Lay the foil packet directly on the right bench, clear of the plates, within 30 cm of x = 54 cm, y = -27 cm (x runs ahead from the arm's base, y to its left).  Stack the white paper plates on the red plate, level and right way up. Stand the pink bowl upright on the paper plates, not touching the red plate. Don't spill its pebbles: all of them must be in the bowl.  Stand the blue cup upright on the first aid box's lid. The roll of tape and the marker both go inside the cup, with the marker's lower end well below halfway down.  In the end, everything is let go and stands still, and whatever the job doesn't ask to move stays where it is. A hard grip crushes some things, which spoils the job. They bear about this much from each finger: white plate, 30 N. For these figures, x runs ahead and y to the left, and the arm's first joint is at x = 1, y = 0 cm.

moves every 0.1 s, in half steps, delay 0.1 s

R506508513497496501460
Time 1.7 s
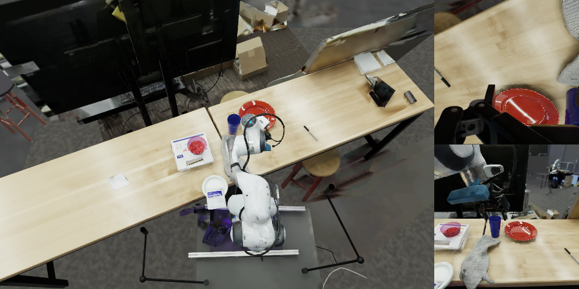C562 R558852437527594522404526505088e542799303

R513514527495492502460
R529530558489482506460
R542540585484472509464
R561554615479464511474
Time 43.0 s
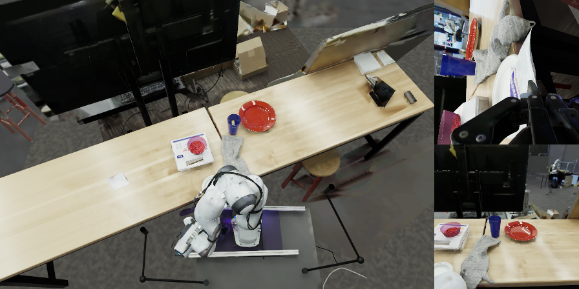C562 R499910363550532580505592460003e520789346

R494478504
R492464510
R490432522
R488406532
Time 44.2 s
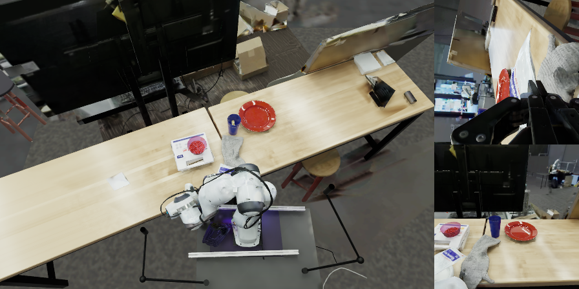C562 R513886396584520550492597475003e534785346

R633488628504542506498
R637496623503536510498
R640504620499530513498
R642508616497526514498
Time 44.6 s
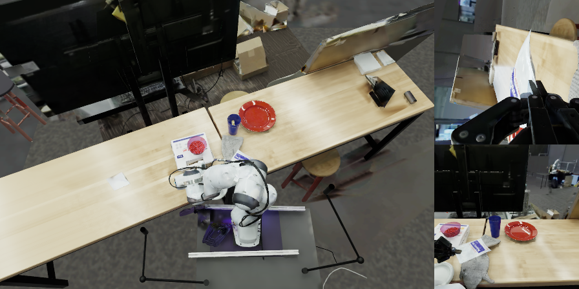C562 R532884416593519531486598484003e536785351

R644512611497522514498
R645516609497520514498
R646520605497514514498
R645524603497510514498
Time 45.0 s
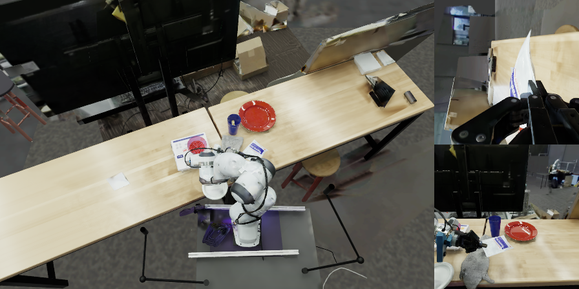C562 R553885434595523520479597488003e539784355

R644530598495508513498
R643534597495506513498
R642540599495504513498
R643544602494502515498
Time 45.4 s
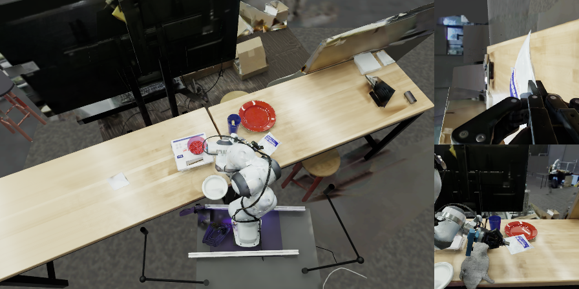C562 R576888449595527516474596492003e543785360

R644554600495500518497
R643560597497498520498
R627582587496496526498
R609600578497494535498
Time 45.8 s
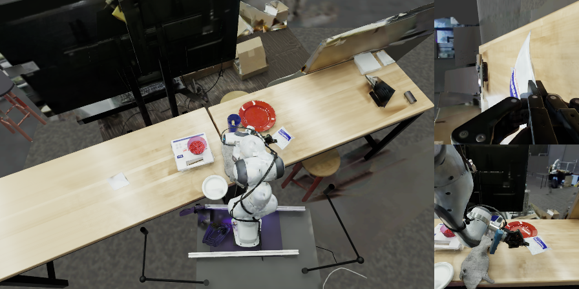C562 R598895462593534515467594494003e546786370

R569608554496494528498
R536606535497494518498
R507586522498496510498
R490572515499496508498
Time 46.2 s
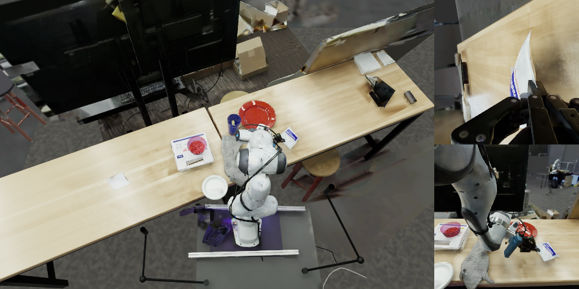C562 R609908468589543515458590492003e549789379

R487546512500496506497
R487526512500496506498
R488512510500496506498
R487510506500496506498
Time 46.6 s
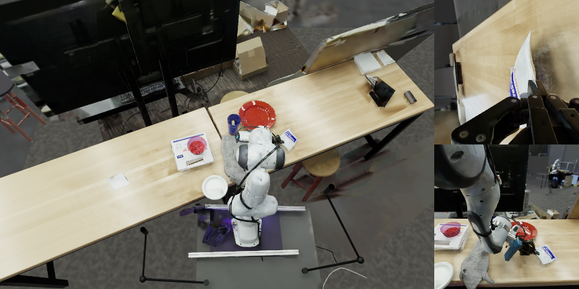C562 R609913469589543515458590492003e549791385

R488512504500496506498
R486512503500496506498
R489512502500496506498
R489510502500496506498
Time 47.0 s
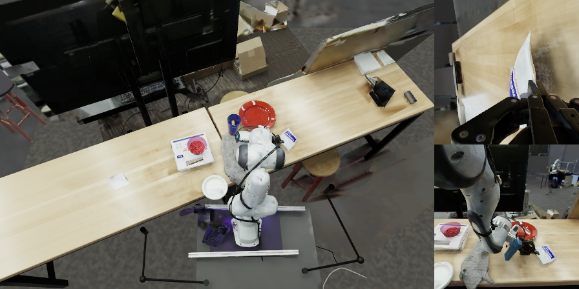C562 R608913469588544516457590492003e549791385

R492508499
R494506498
R497504497
R500502496
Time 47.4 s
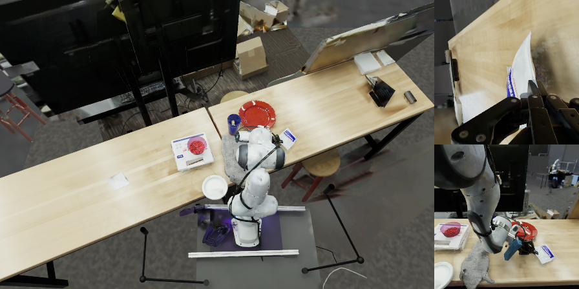C562 R607914470587545517455589492003e549791385

R500502494
R502500494
R502500494
R502500494
R502500494
R502500494
R502500494
R502500494
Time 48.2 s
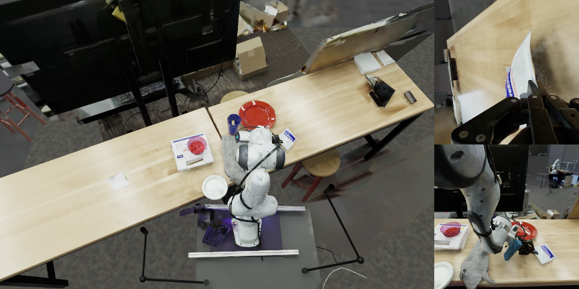C562 R607914470587546517455589492003e549791384

R502500494
R502500494
R501500496
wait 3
R501500498499500497523
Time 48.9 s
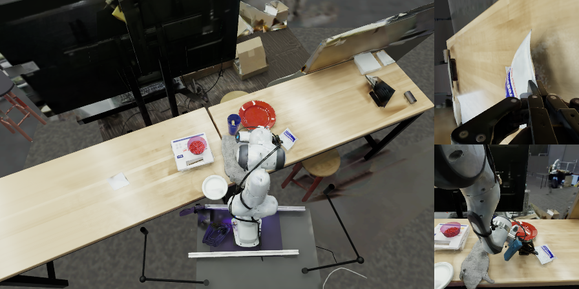C562 R607914470587546517455589492003e549791384

R500500500499500497523
R500498500499500497521
R499492508501500498512
R499490513
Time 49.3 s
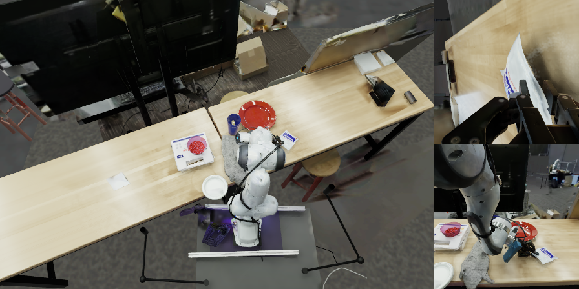C562 R607915468587546517455589490026e549791384

R501490513
R502490511
R503492510
R502494505
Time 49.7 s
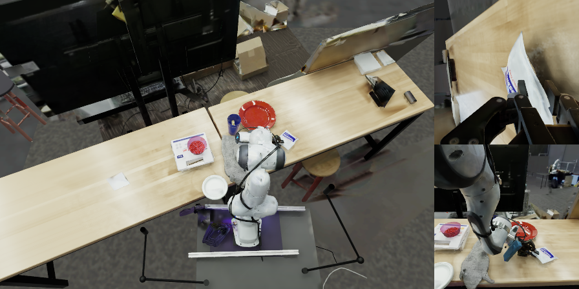C562 R607914469587546517455589491026e549791384

hold
hold
hold
R485500490
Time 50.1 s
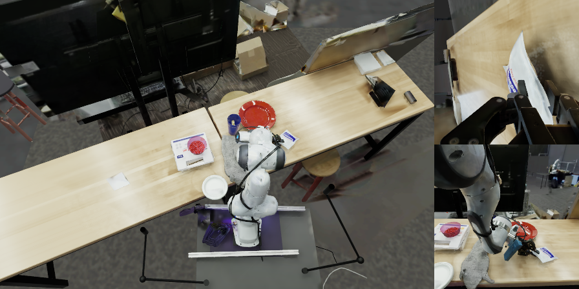C562 R607914470587546517455589492026e549791384

R468498483
R438484467
R414466450
R385442432499504502500
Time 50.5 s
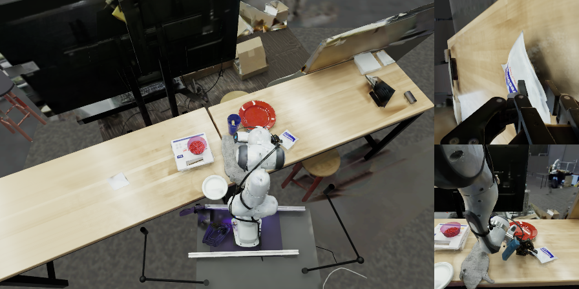C562 R602914468588545517456589491026e548790382

R366424419499508504500
R351422409498510506500
R345428402497512507500
R346438400497512507500
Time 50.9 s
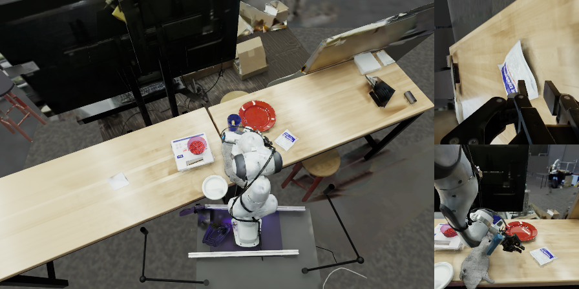C562 R580904458588547511453588493026e544787371

R347444401497512507500
R351448402499510508500
R352450405500508506500
R353454407502508507500
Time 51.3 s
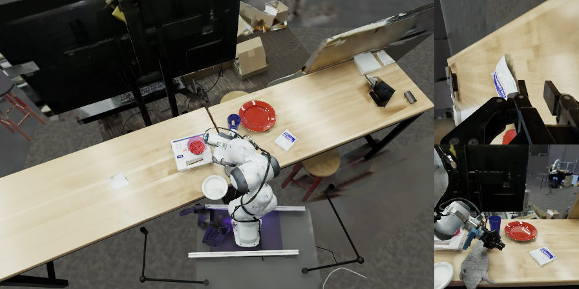C562 R556897445586550506450587495026e540785361

R350456410502508505500
R348464412504508506500
R347472413505508504500
R345484413506508502500
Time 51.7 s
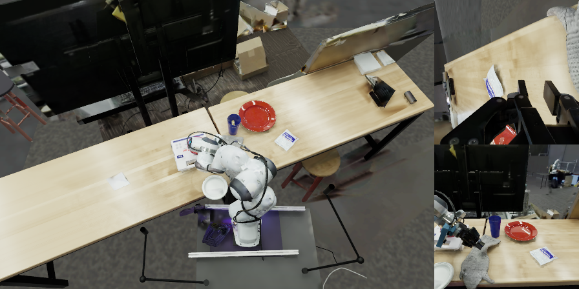C562 R533891431585552504448585494026e538785356

R345494413506508502500
R343512412504508501500
R343524412503508499500
R343538412501508498500
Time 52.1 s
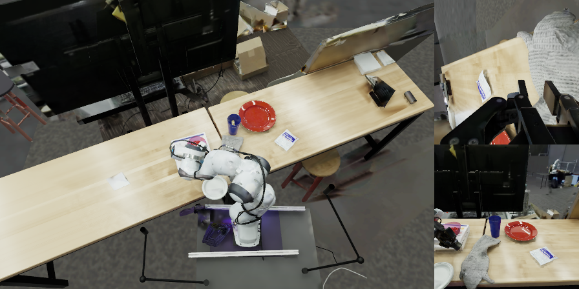C562 R510890417584554505446584495026e532786358

R343550412501508498500
R346564415501510496500
R350574417501512496500
R364578424502514494500
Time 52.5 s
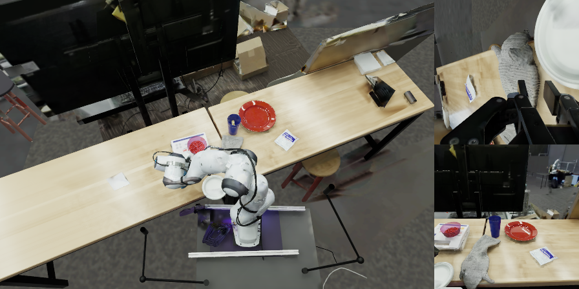C562 R488897403583555505445584495026e522790367

R378576432502514494500
R404562448502514494500
R427548461504514495500
R454528476504512495500
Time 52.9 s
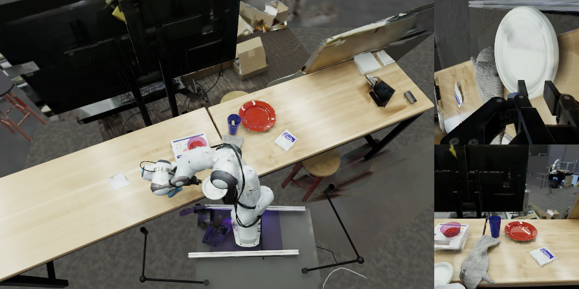C562 R474907395584554503446584496026e510798376

R473512487505510498500
R486504492505508498500
R491498495505508498500
R494498493505506498500
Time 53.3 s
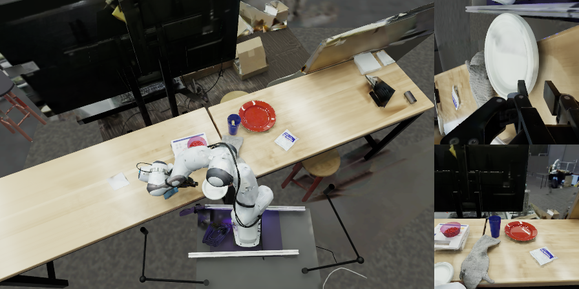C562 R471909394584554501447584496026e506801379

R496498494505506498500
R496502494505506498500
R497502497
hold
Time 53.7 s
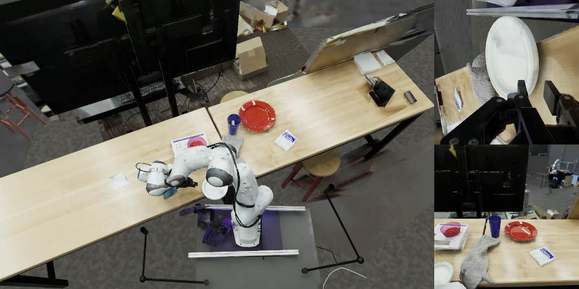C562 R470909393585553500447585499026e506801379

hold
hold
hold
hold
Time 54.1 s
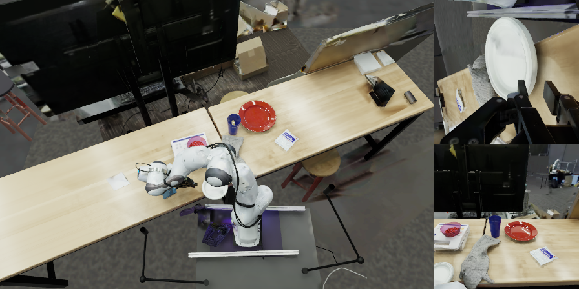C562 R470909393585552500448585500026e505802379

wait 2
R513510501
R523520502
R538534502499502502500
R549546502
R547546501
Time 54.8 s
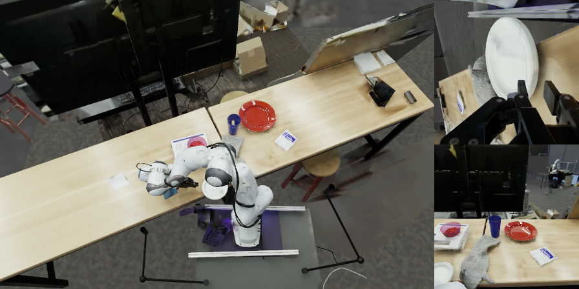C562 R473911393586551499449586500026e505802380

R542538501
R535528503
R531522503
R530516505
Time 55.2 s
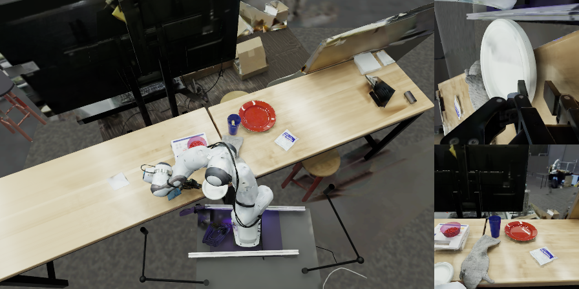C562 R477916392586551498449586500026e506802380

R530514505502498505500
R532512506502498505500
R531510508504498506500
R527508508503498508500
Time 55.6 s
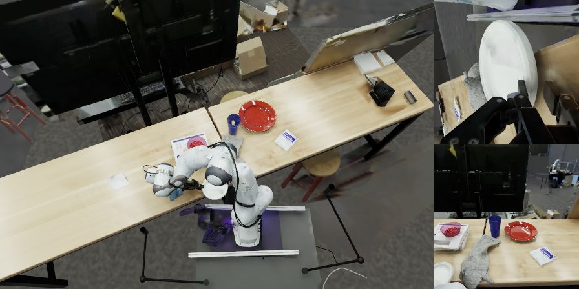C562 R480917392586550497450587500026e506802380

R522508509503498508500
R519508507502498507500
R517508506502498507500
R515508506502498507500
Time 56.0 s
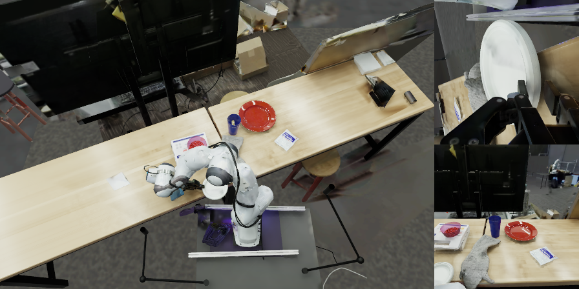C562 R481917392586550498450586500026e507801380

R514508508502498507500
R515508506502498505500
R511508504
R507506503
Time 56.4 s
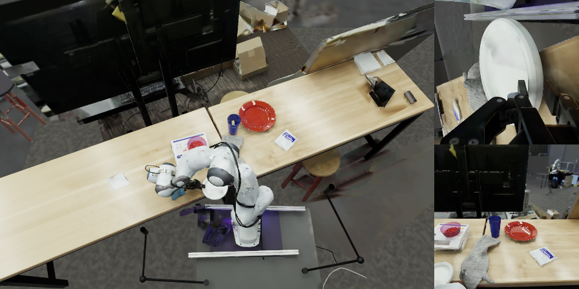C562 R482917393585552498448585502026e509800379

R504506501
R501506503
R501506503
R501506503
